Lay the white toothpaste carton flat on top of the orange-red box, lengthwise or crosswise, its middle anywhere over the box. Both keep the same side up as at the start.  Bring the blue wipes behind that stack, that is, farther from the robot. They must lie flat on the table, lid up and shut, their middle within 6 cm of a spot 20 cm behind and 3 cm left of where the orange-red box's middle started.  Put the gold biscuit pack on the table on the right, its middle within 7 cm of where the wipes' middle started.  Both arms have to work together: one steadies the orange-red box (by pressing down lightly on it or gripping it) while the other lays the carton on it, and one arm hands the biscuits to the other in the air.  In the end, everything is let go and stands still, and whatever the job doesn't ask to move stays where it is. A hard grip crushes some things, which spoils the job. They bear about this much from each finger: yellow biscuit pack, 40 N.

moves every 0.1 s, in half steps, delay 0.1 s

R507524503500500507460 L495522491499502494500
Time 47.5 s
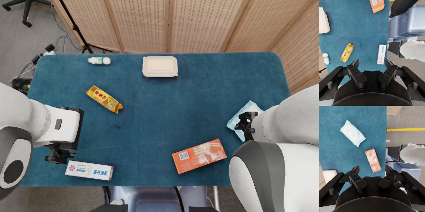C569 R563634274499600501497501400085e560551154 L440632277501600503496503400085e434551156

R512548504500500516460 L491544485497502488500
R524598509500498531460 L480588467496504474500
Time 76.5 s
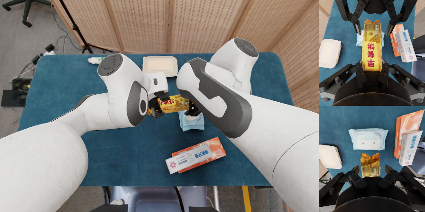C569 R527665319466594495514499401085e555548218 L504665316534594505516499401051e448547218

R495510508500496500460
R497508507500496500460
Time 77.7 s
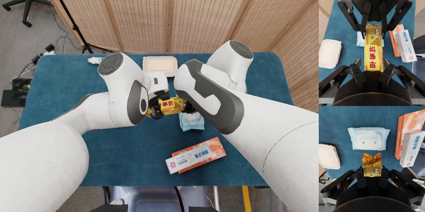C569 R526667319467594494516499401047e554549220 L504664317534594505516500401078e448547218

R615492517 L458432488
R664496516 L433408482
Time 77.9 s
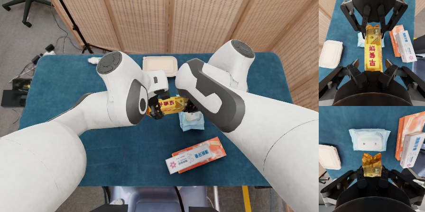C569 R528667320467594495516500401047e555549221 L504662317535594506515501401085e447547216

R698506507 L405410474
R711512497 L384422467494498501500
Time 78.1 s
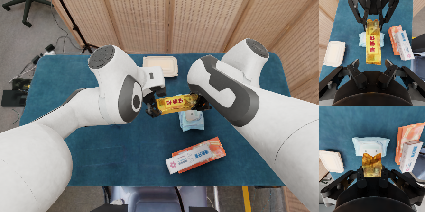C569 R543668323467594497515502401047e558549222 L499653318535593507514502401085e443545212

R707522487 L386450462494496501500
R700528479 L395474458495498503500
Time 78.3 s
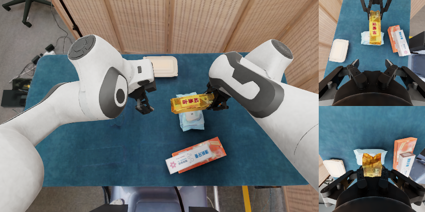C569 R556670323466594497514502401047e560550223 L492648318535593507515502401085e439544208

R692534473495498499490 L419492458
R690536470493496500490 L436500459
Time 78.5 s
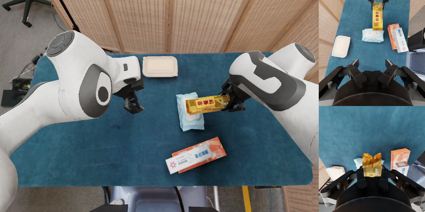C569 R571672322466594498514502401047e563551226 L485645317535593507516501401085e436543205

R685544470494496501490 L453504465
R683548471494496501490 L465504470
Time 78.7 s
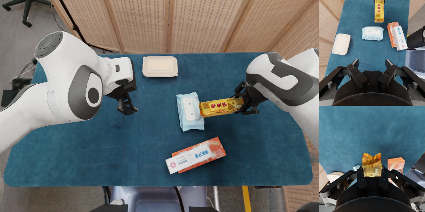C569 R585676320467594497514502401047e566553229 L481644315535593507516501401085e434543202

R665566475494498501490 L476506475
R648582478 L484508477
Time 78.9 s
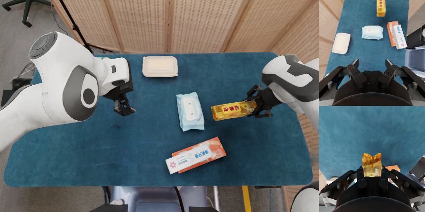C569 R599680318467594497515502401047e570555233 L479643315535593507516501401085e433543201

R608598486 L487510478
R579610492 L487512478
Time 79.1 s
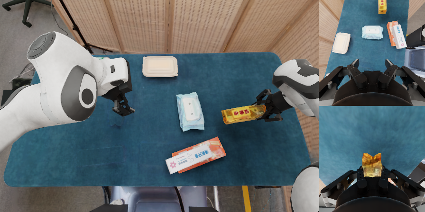C569 R610687315468595496515501401047e574559237 L478643314535593507516502401085e433543201

R547600500 L488510479
R527586507 L489508481
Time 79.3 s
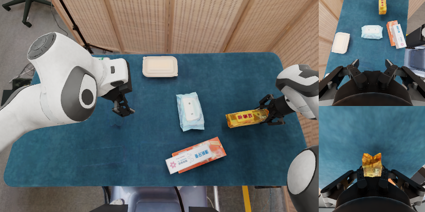C569 R616695313467594494515499401047e577564243 L478644314534594506516501401085e433543201

R514560512 L491504489
R510540513 L496500493
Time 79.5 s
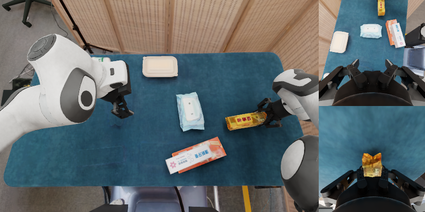C569 R617703313466594493516498401047e579569247 L477645312534594505515500401085e433543200

R510522513
R511512510
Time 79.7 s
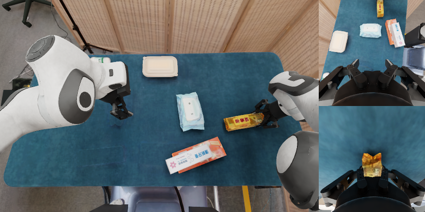C569 R617707314467594493516498401047e579571249 L477645312534594505515500401085e432543200

R511510507
R510510505
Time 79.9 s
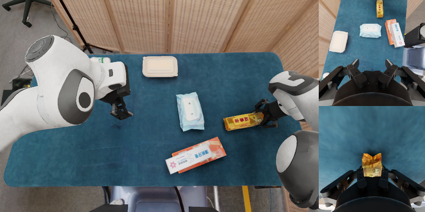C569 R617707314466594493516499401047e579571249 L477644311534594505515500401085e432543199

R511510503502504499538
R511510503502502499538
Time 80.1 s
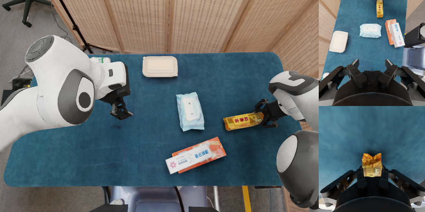C569 R617707314466594493516499401047e579571249 L477644311534594505515500401085e432543199

R511510503502502499538
R509506504502504499531
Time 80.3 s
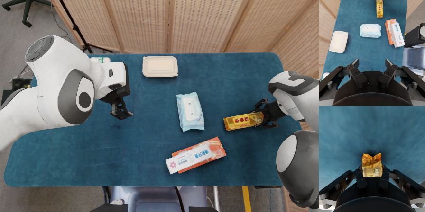C569 R617708314466594493516499401059e580572249 L477644311534594505515500401085e432543199

R509472504503504501521
R507440503503502501512
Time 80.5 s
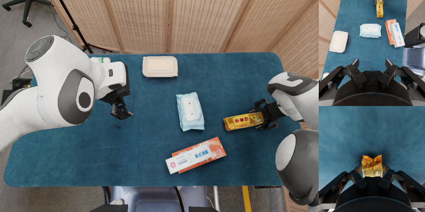C569 R618709314467594494516499401077e580572250 L477644311534594505515500401085e432543199

R508392502
R508352498
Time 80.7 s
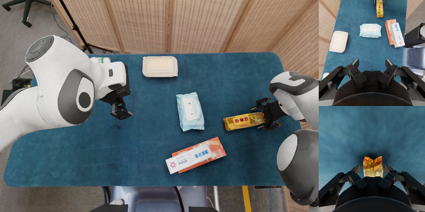C569 R619707316467594495515500401085e580572249 L477644311534594505515500401085e432543199

R512338488
R516340481494502501500
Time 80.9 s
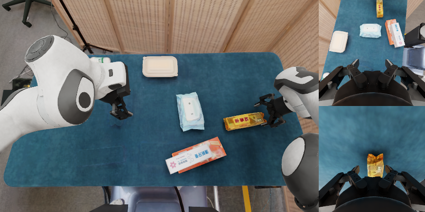C569 R621696318467594497516503401085e580567245 L477644311534594505515500401085e432543199

R513368476492502502500
R511396472491502501500
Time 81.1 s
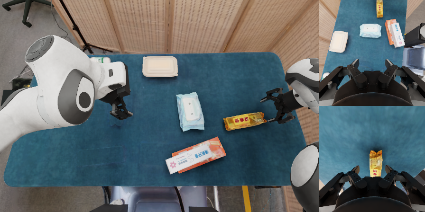C569 R622688319467594498516504401085e579564242 L477644311534594505515500401085e432543199

R506430471491502501500
R501450471488502500500
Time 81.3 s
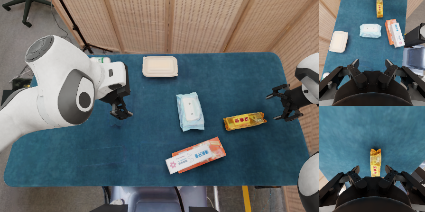C569 R624681319466594499516505401085e579562239 L477644311534594505515500401085e432543199

R497468472488502500500
R495476473488502500500
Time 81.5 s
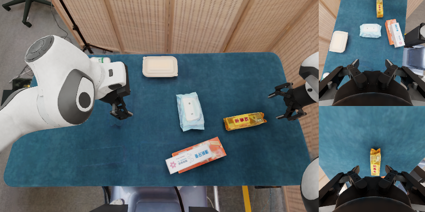C569 R624679319466594499516505401085e579561238 L477644311534594505515500401085e432543199

R495478473488500500500
R495480473490500499500
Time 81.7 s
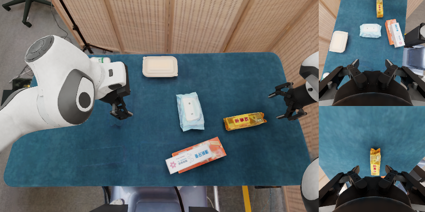C569 R624678319466594499515504401085e579561238 L477644311534594505515500401085e432543199

R495480473490500499500
R496480479493502500500
